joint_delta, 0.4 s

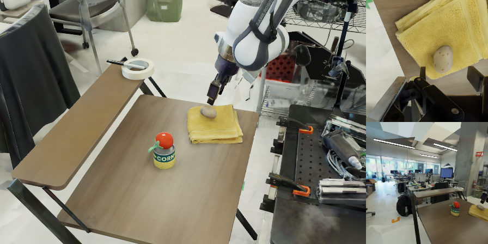R joints -20 35 4 -126 3 177 -13, 582 -168 106, 27 -3 -96, 13 99 0, 67. Camera 326 907 812, 26 -76 -59, -95 -32 0

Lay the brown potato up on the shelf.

R504512497512499502508499
